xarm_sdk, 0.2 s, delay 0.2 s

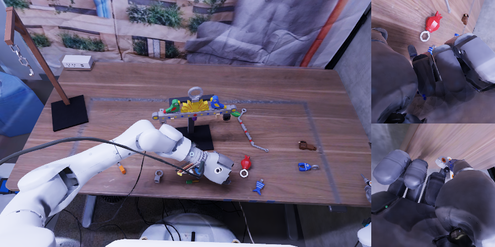R 374 -622 68, 67 2 -75, -2 100 0, 7, tips -43 -157 234, -43 -170 235, -19 -135 143, 4 -133 146, 21 -137 140. L 404 -89 54, 61 -24 -76, -27 -96 9, 43, tips -84 140 217, -84 193 218, -35 141 113, -14 141 110, 7 145 107. Camera 30 10 881, 58 4 -81, 6 -100 0
right.set_servo_cartesian([374.2, -621.8, 68.4, 179.6, 41.8, -179.0])
right.set_gripper_position(66)
right.move_thumb(-43.3, -156.6, 234.1)
right.move_index(-42.7, -170.3, 234.8)
right.move_middle(-18.8, -135.2, 143.3)
right.move_ring(4.3, -132.6, 146.1)
right.move_little(21.2, -136.8, 139.7)
left.set_servo_cartesian([403.5, -89.5, 53.7, 173.2, -40.4, -11.1])
left.set_gripper_position(387)
left.move_thumb(-83.9, 140.0, 217.4)
left.move_index(-83.7, 192.8, 217.7)
left.move_middle(-35.0, 141.5, 113.4)
left.move_ring(-13.6, 141.3, 109.6)
left.move_little(7.1, 145.1, 107.3)

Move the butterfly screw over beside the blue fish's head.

right.set_servo_cartesian([388.2, -568.1, 69.4, 178.3, 43.3, -181.5])
right.set_gripper_position(0)
right.move_thumb(-43.4, -156.5, 234.2)
right.move_index(-42.8, -170.7, 235.0)
right.move_middle(-18.8, -135.1, 143.4)
right.move_ring(4.3, -132.6, 146.2)
left.set_servo_cartesian([399.1, -35.1, 53.3, 172.9, -37.6, -3.4])
left.set_gripper_position(413)
left.move_thumb(-83.8, 140.1, 217.3)
left.move_index(-83.6, 192.6, 217.7)
left.move_ring(-13.6, 141.3, 109.5)
left.move_little(7.1, 145.2, 107.1)
